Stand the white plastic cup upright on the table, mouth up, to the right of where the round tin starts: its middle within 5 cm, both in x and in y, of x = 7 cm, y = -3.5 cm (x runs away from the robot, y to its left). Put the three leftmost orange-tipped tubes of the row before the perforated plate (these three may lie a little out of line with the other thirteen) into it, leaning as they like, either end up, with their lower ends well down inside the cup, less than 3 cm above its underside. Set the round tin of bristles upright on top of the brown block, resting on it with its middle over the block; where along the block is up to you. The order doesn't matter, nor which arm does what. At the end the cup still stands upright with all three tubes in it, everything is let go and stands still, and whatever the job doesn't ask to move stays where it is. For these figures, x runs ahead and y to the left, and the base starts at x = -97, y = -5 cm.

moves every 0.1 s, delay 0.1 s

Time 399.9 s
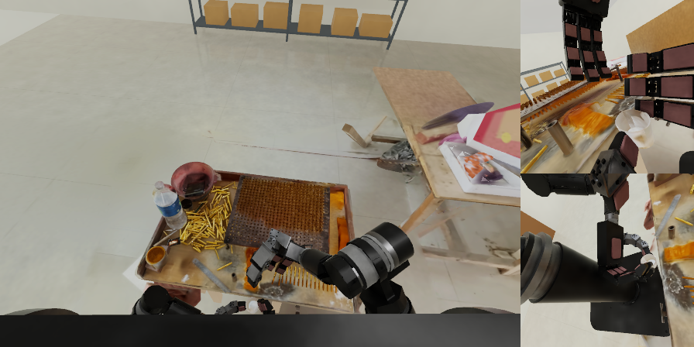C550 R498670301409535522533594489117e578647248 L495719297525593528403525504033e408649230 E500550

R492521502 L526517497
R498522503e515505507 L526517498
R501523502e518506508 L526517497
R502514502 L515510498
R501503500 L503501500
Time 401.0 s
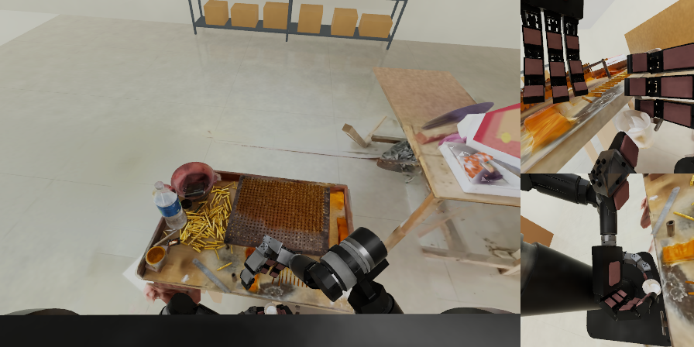C550 R494681303409535524533594488117e581648248 L509728295525593528403525504033e416648238 E500550

hold
R500501499
R500502499
R500502499
R500502498
R500502498e508502505
R500502498500500501500e509502507
R500502499
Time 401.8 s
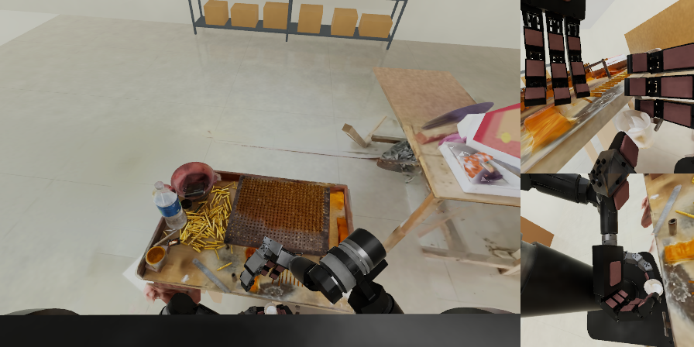C550 R494682302409535524532594487117e583649249 L509728295525593528403525504033e416648238 E500550

R500502498
R500501498
R500502499
R500503500e505501506
Re505501507
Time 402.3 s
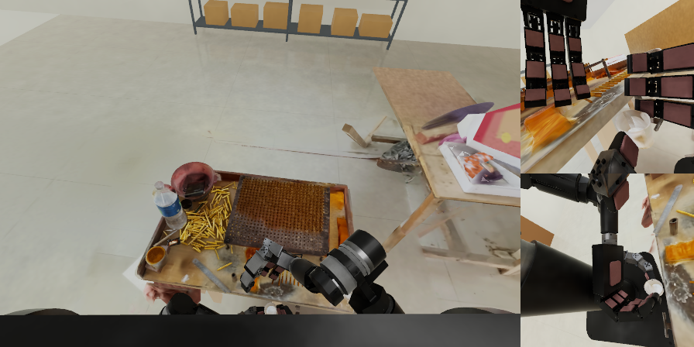C550 R494683301409534524532594487117e584649249 L509728295525593528403525504033e416648238 E500550

R500500500
R500500500
hold
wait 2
R500502500
R500504500500499499500
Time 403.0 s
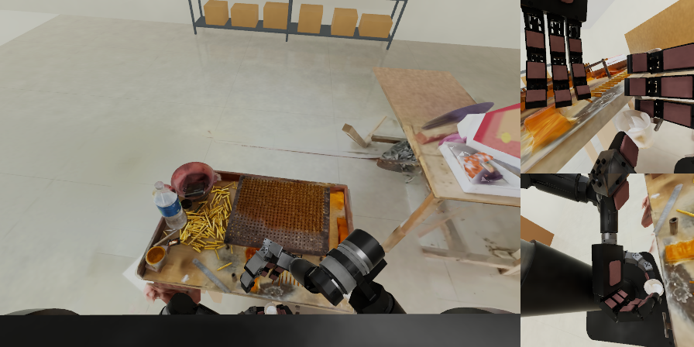C550 R494683301409534524532594488117e585649251 L509728295525593528403525504033e416648238 E500550

R500503498
R500501497
R501500492499498501500
R502500487499497502500e511503500
R503500483499497502500e513504498
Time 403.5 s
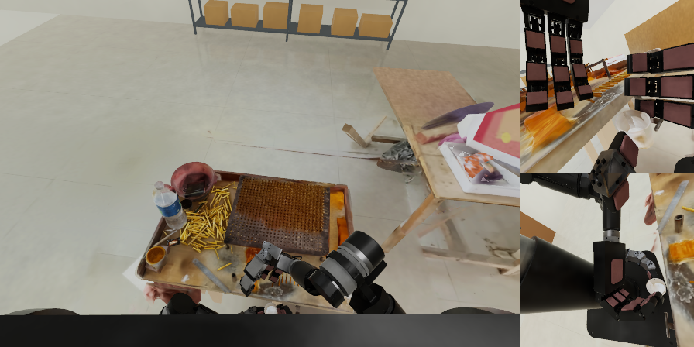C550 R494684298408533521531594488117e587650250 L509728295525593528403525504033e416648238 E500550

R503500481498495502500
R502500483498496502500
R502499486499497502500
R502495492
R501490499
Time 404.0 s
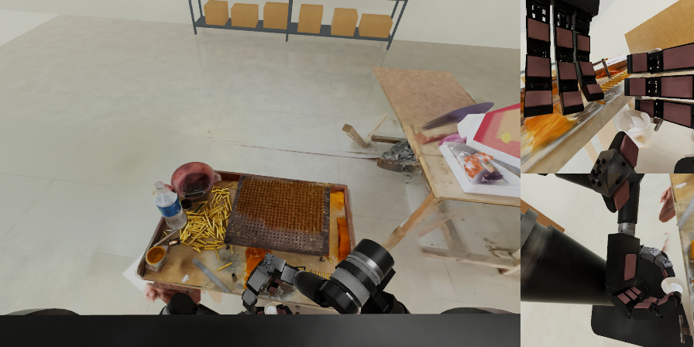C550 R495683290406531514529595488117e591651248 L509728295525593528403525504033e416648238 E500550

R499491510500502498500
R497495519500504496500
R496499520500504496500
R496503518500504496500
R498502510500502497500
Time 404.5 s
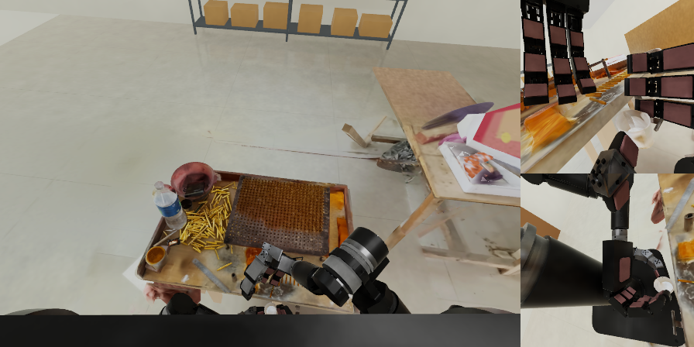C550 R495681297409536518534593486117e586649253 L509728295525593528403525504033e416648238 E500550

R499500502
hold
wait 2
R500503500 L499501501
R499506500499500501500 L499501501500501500500
R500507500
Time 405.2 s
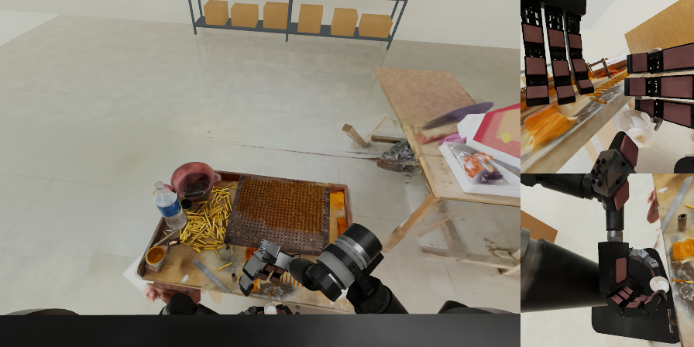C550 R494682298409537519535593485117e584648254 L509728295525593528403525505033e415648238 E500550

R501506500 L499500501
R500504499
R500502498 L499500501
R500501495e505501504
R500500492e506501504
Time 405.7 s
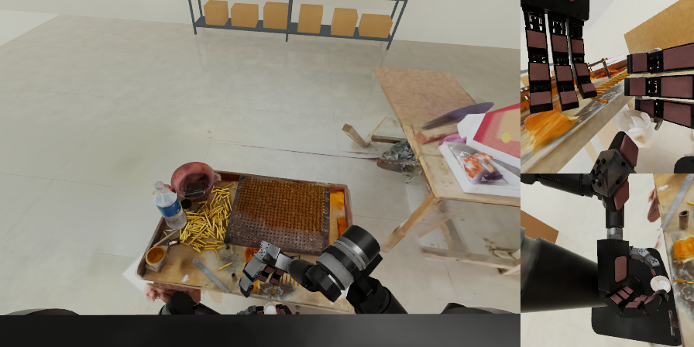C550 R494684298409537519534593484117e585649254 L508728295525593528403525505033e415648238 E500550

R501500489499498501500
R500499487498498502500
R501499485498499501500
R501499484498498501500
R500500487 Le495502502
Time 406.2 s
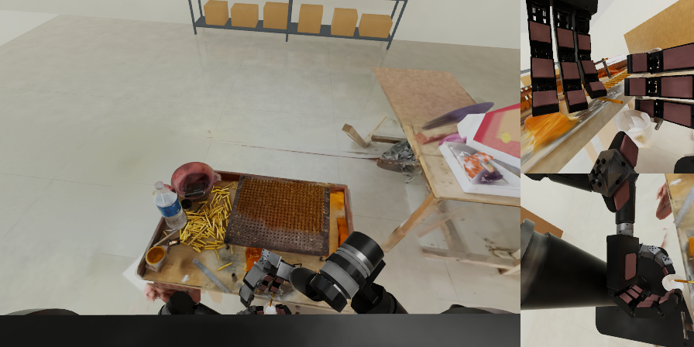C550 R494683291408535516533593483117e588650252 L508728295525593528403525505033e415648238 E500550

R500500490499499501500 Le495503502
R500500494
hold
R500497500
R500494500
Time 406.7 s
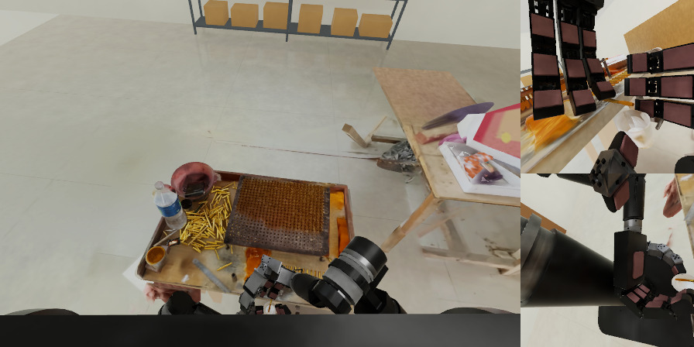C550 R494683288407535514532593482117e588650251 L508728296525593528403525505032e414648239 E500550

R500492500
R500492500
R500490501
R500489501e499498510
R503496512502498497500e500496520
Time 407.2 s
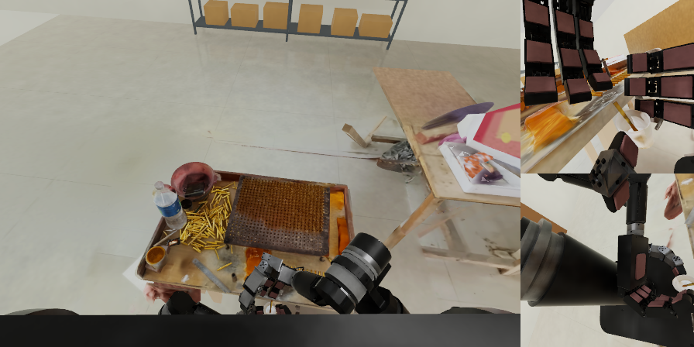C550 R494678288407535514532593482117e587649253 L508728295525593528403525505032e414648239 E500550

R507504524504495494500
R507505526504495494500
R507505524504496494500
R505508516502498496500
R502511509
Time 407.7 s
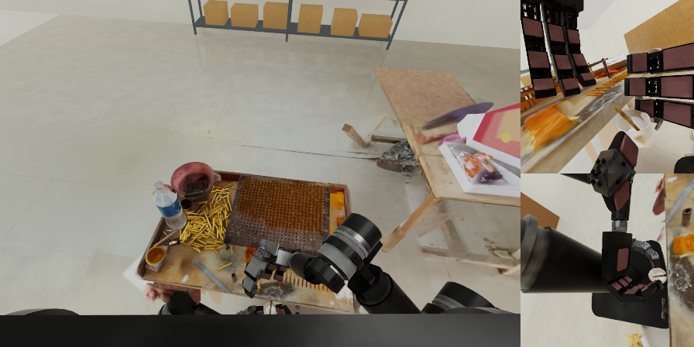C550 R497680298410543509542590490117e587647263 L508728295525593528403525505032e414648239 E500550

R501507504
R501502501
hold
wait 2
R499504498
R499507495501499500500
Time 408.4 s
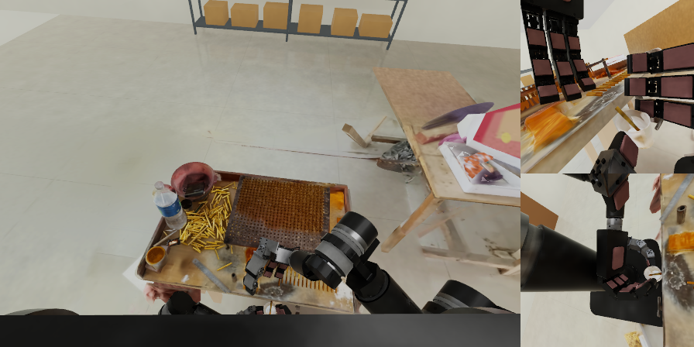C550 R498683300410543509543590490117e587647264 L508728295525593528403525505032e414648239 E500550

R500507496
R501506499
R500504499
R499502498
R498501493499501500500
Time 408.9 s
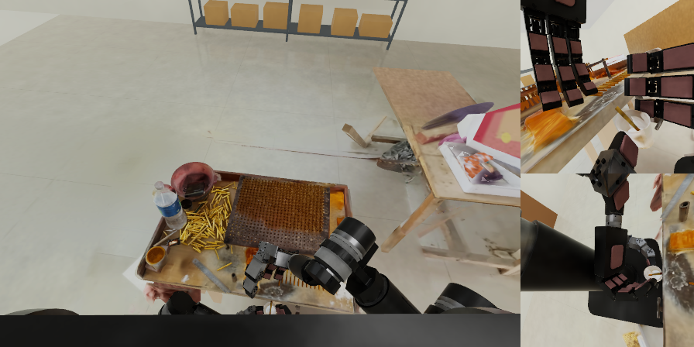C550 R497685299410543509543590492117e588648262 L508728295525593528403525505032e414648239 E500550

R497500489
R497499485498500501500e500501498
R497499483497500501500e500501498
R498500486497500500500
R498500487
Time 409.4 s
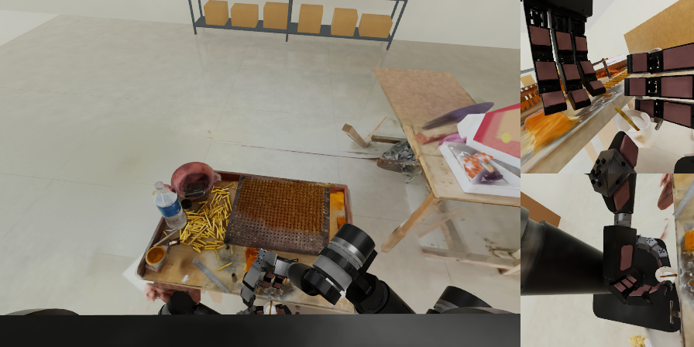C550 R496685292410543509542590488117e588648261 L508728295525593528403525505032e414648239 E500550

R499495493
R500490499
R501491509
R502493517501502500500
R503498517501503500500
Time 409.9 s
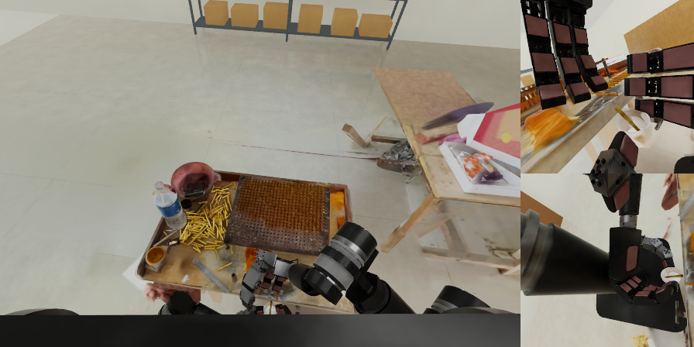C550 R496682292410543508542590487117e587647261 L508728295525593528403525505032e414648239 E500550

R503502515501502500500
R502502509
R501501502
R500500500
hold
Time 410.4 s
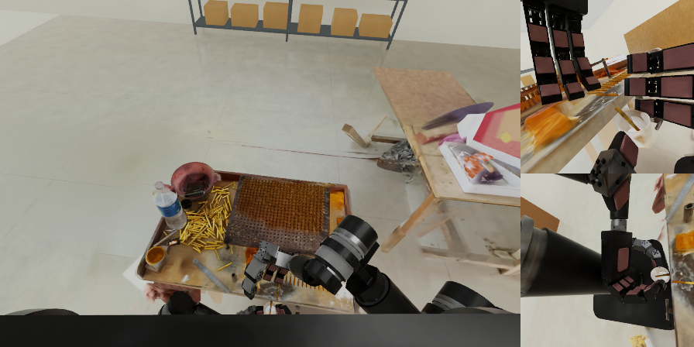C550 R497682297410543511542590487117e587647263 L508728295525593528403525505032e414648239 E500550

hold
R501503500 L503500500
R502506499 L506500499499499499500
R502507498 L508500499
R501506499 L508500499
R500504499 L507499499
R500502498 L507499499
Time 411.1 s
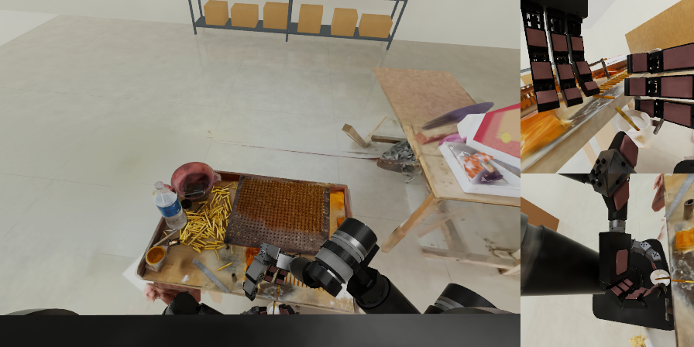C550 R497685297410543511541590487117e588648262 L512728295526593527403526504032e416648240 E500550

R499501496499500500500 L504500499
R499500493498499500500e501499503
R499500490e501500502
R499500489499499500500
R498499486498499500500
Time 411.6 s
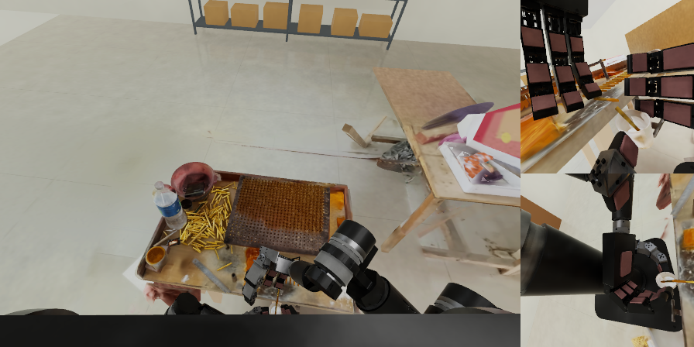C550 R497685293410543510541590486117e588648262 L513728295526593527403526504032e416647240 E500550

R498499484497499500500
R498500487
R498500491
R499500495
Le496502502
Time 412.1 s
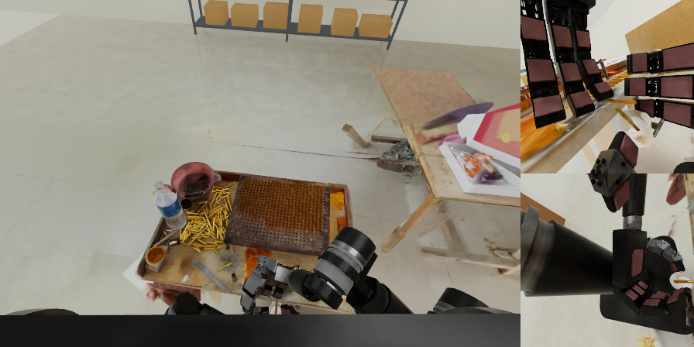C550 R496684287410543507542589483117e588648260 L513728295526593527403526504032e416647240 E500550

R500497500 Le495502502
R500493500
R500492500
R500492500
R500490500
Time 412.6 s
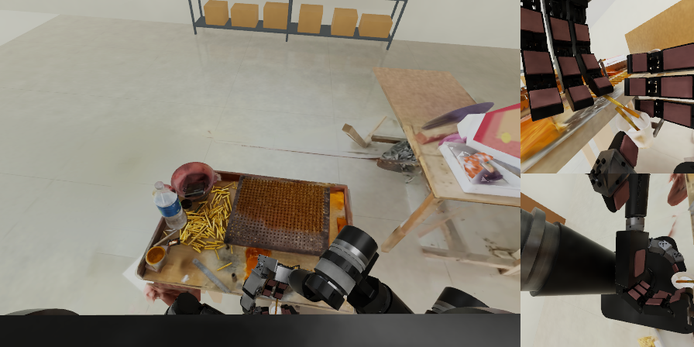C550 R496682287410543507542589483117e587648261 L513728295526593528403526504032e415648240 E500550

R499488501
R504495514502500500500e505497514
R508501526504499500500e512498518
R510503529505499499500
R509504527505500499500
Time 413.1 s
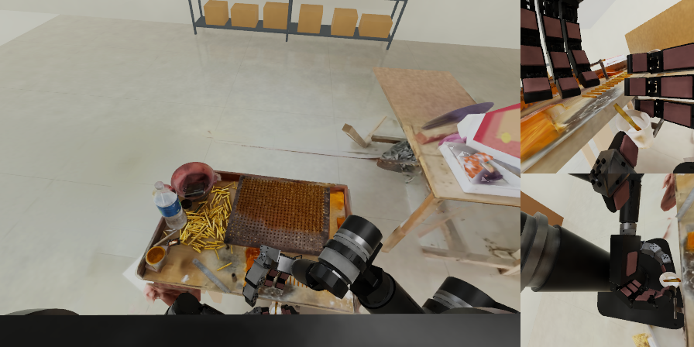C550 R498679294410543508542590487117e588646266 L513728295526593527403526504032e415648240 E500550

R506508519503500499500
R504512511
R502507505
R501502501
hold
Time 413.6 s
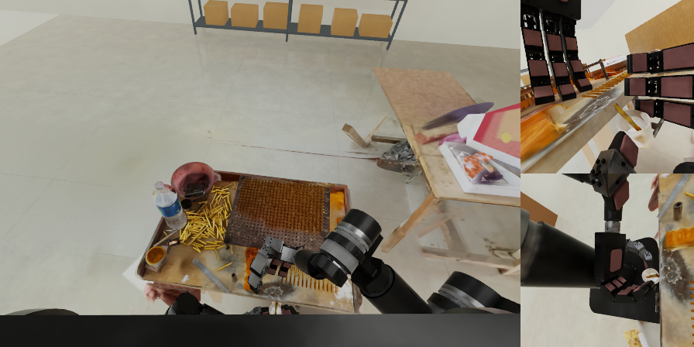C550 R501683301411544510543590490117e592646268 L513728295526593527403526504032e415648240 E500550

hold
R500503497
R500507495
R500507496
R500506499
R500504499
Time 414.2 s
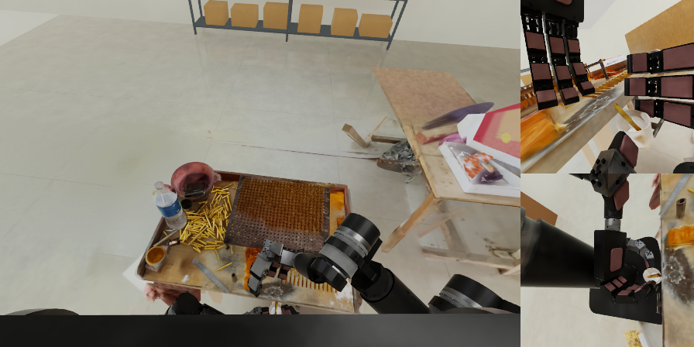C550 R501685299411544510543590491117e592647267 L513728295526593527403526504032e415648240 E500550

R500502498
R499501495
R499500492
R498500488499500501500
R497500485498500501500
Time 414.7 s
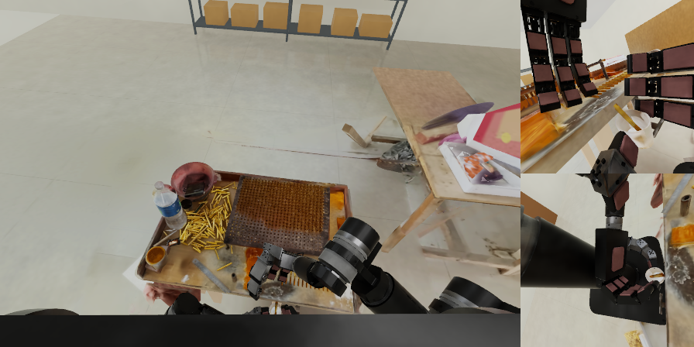C550 R500685297411544510543590490117e592648265 L513728295526593527403526504032e415648240 E500550

R497500483498500501500
R497499482498500501500
R498500485498500500500
R498500489
R499494494
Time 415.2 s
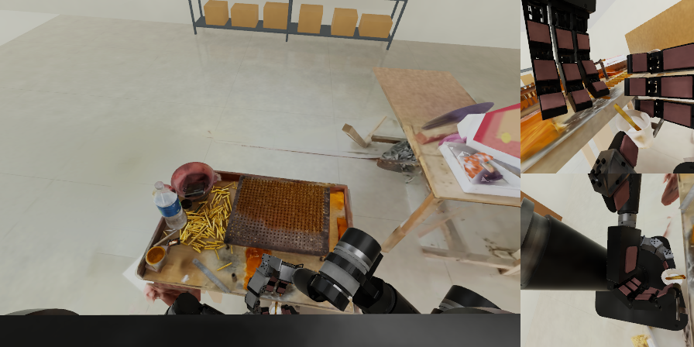C550 R499685289410543508542590487117e591649261 L513728295526593527403526504032e415648240 E500550

R500489499
R501491510500501500500
R502494519500502500500
R502498521501502500500
R502502519501502500500
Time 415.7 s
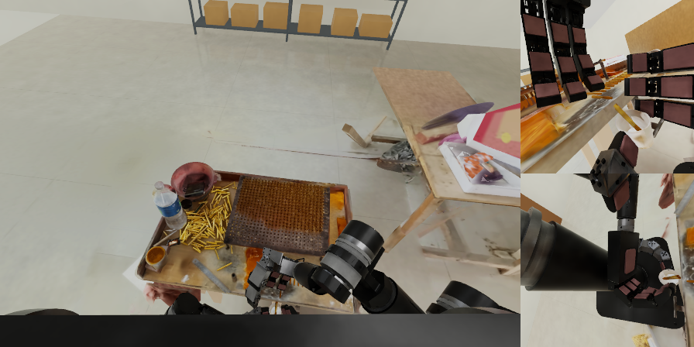C550 R499682293410543510542590486117e590648264 L513728295526593527403526504032e415648240 E500550

R502502510
R501500502
hold
hold
R500504502 L502500500501501501500
R500507504500499500500 L503500500
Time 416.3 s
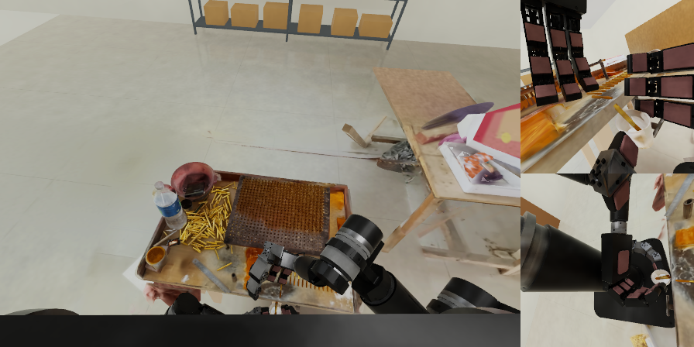C550 R500682297410543511541590486117e590647265 L513728295525593528403525504032e415648240 E500550

R500507503 L503500499
R500506501 L503500499
R500504499 L503500499
R500502498 L504500499
R500501495 L502500499
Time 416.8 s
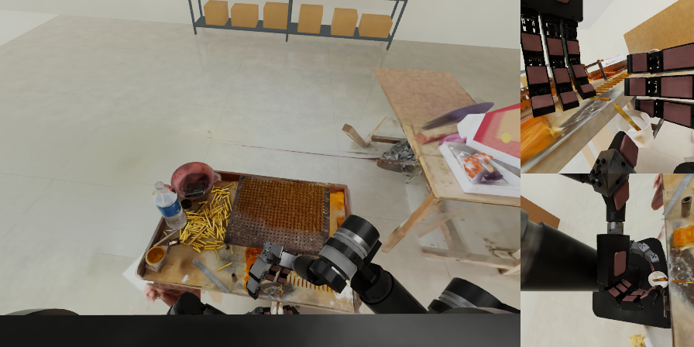C550 R500685297410543511541590487117e591647265 L514728294525593528403525505032e416648240 E500550

R499500492
R498500488498499500500
R498500486
R498499485498499500500
R498499482498499501500
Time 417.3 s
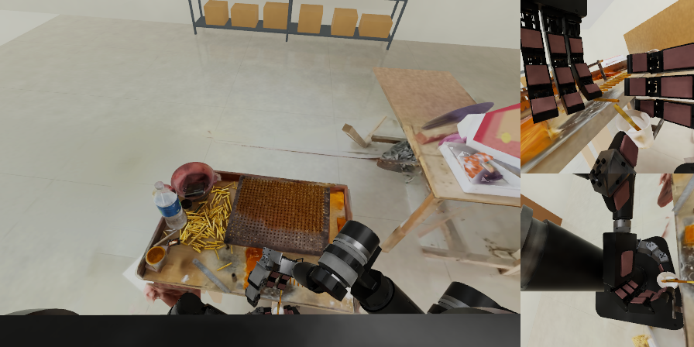C550 R499685292410543509542590485117e591648263 L515728294525593528403525505032e416648241 E500550

R498500486
R499501489498500500500
R499500494
hold
R500497500
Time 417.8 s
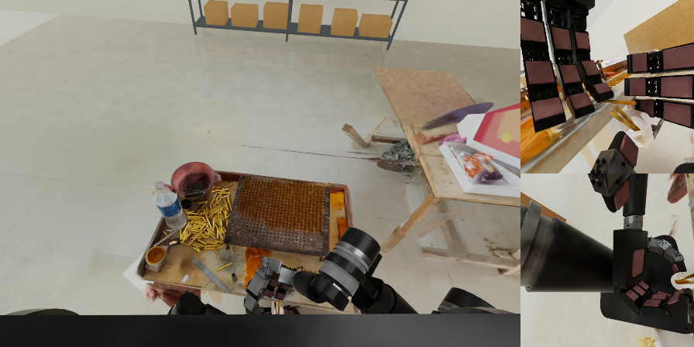C550 R498684286410543507541590483117e590649260 L515728294525593528403525505032e416648241 E500550

R500494500
R500492500 Le495503502
R500491500 Le495503502
R499490500
R499489500
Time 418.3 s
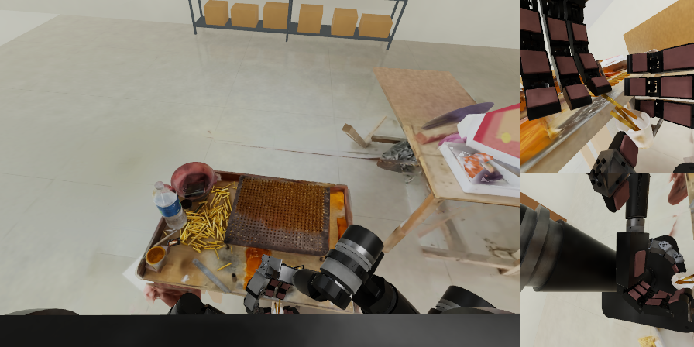C550 R498681286410543507541590483117e589648262 L515728294525593528403525505032e415648241 E500550

R505486508501501500500e501496513
R511484516e505495518
R514484519502501500500
R515483517
R522483512502500499500
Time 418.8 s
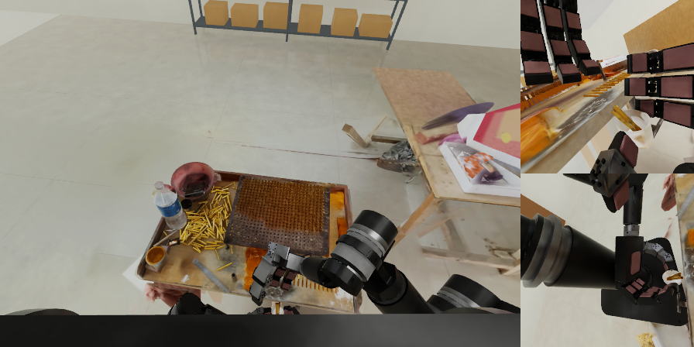C550 R503673292410543509541590484117e591646268 L515728294525593528403525505032e415648241 E500550

R527483509504500499500
R533482506505499499500
R538481504505497499500
R523489503503498500500
R506498502
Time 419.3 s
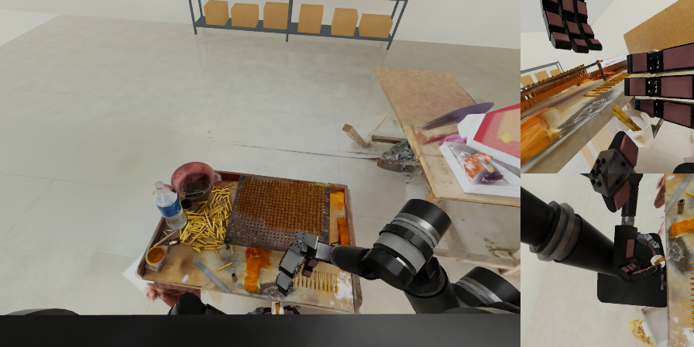C550 R519664295411544509543590491117e599645273 L515728294525593528403525505032e415648241 E500550

R500500500
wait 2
L496491500
L491481499
L488480498
L486482499
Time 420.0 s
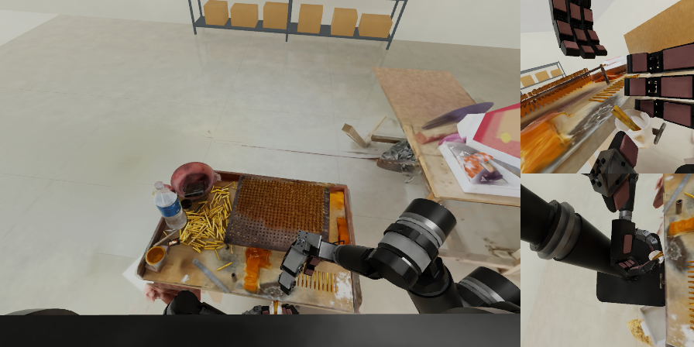C550 R519663295410544509543590492117e600645273 L512723294525593528403525505032e412649237 E500550

L477483502
L469483505
L461483508
L456482509
L455483510
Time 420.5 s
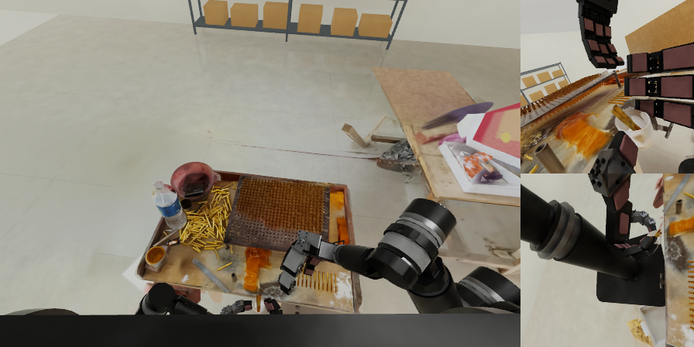C550 R519663295410544509543590492117e600645273 L496712297525593528403525505032e401651232 E500550

L455483512500499500500
L457487518499498500500
L458489523498497500500
L463492529498496501500
L466496534497495501500
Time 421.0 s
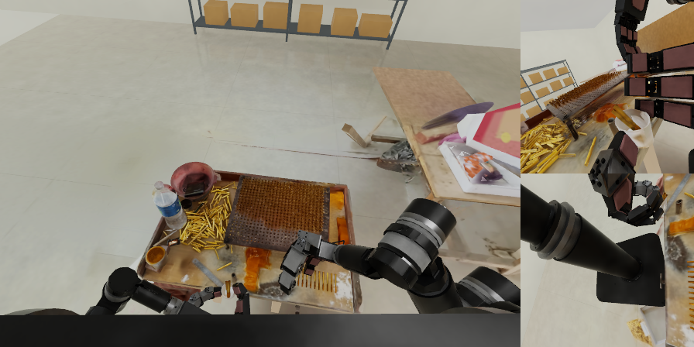C550 R519663295410544509543590492117e600645273 L473705306524593526403525501032e389653234 E500550

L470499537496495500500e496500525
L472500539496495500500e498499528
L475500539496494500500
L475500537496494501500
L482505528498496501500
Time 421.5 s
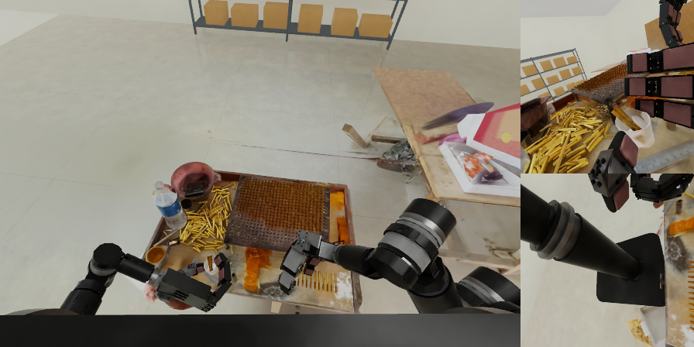C550 R519663295410544509543590492117e600645273 L457704328520596521403523488032e385652248 E500550

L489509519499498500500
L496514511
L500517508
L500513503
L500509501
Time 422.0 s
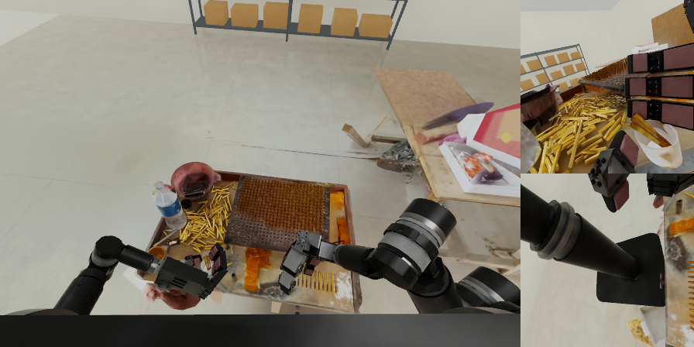C550 R519663295410544509543590492117e600645273 L454711334520596520404523486032e384651255 E500550

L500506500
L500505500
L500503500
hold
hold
